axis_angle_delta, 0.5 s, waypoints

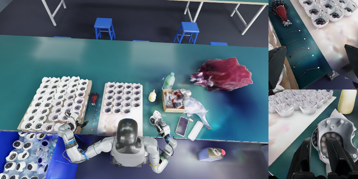R 173 -220 100, 81 52 -26, 52 -85 -7, 22. L 164 342 210, 71 -40 -59, -45 -89 6, 82. Camera -192 -15 1181, 54 0 -84, 3 -100 3

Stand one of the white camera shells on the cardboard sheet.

right position: 2.6 1.8 -0.8; rotation: -0.89 -0.46 0.00 1.2; gripper: 2.1
